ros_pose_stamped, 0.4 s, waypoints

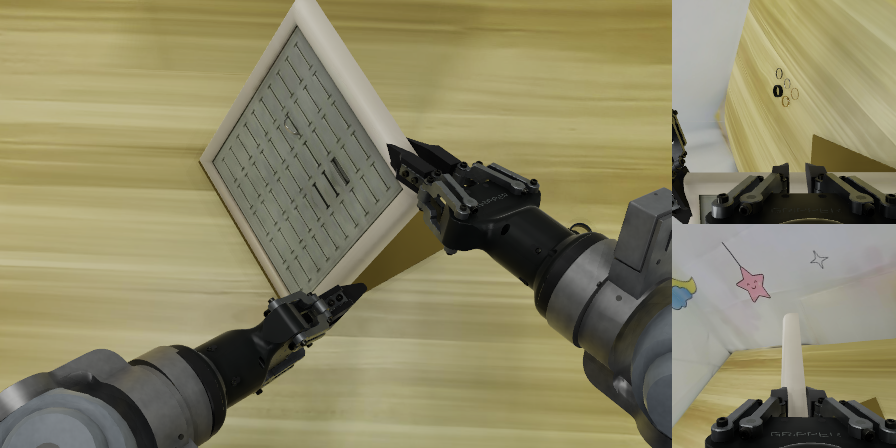R 415 12 202, 63 68 -37, 48 -72 -51, 16. L 308 40 134, 55 -61 -57, -35 44 -82, 15. Camera 97 40 1000, 30 2 -95, 6 -100 0
right_pose: {position: {x: 0.4152, y: 0.0125, z: 0.2024}, orientation: {x: -0.821, y: -0.100, z: -0.431, w: 0.362}}
right_gripper: {position: 0.0160}
left_pose: {position: {x: 0.3083, y: 0.0402, z: 0.1337}, orientation: {x: -0.303, y: 0.831, z: -0.432, w: 0.174}}
left_gripper: {position: 0.0154}

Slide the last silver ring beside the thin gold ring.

right_pose: {position: {x: 0.4152, y: 0.0125, z: 0.2023}, orientation: {x: -0.821, y: -0.100, z: -0.430, w: 0.363}}
right_gripper: {position: 0.0000}
left_pose: {position: {x: 0.3792, y: 0.0999, z: 0.1502}, orientation: {x: -0.297, y: 0.825, z: -0.443, w: 0.188}}
left_gripper: {position: 0.0160}
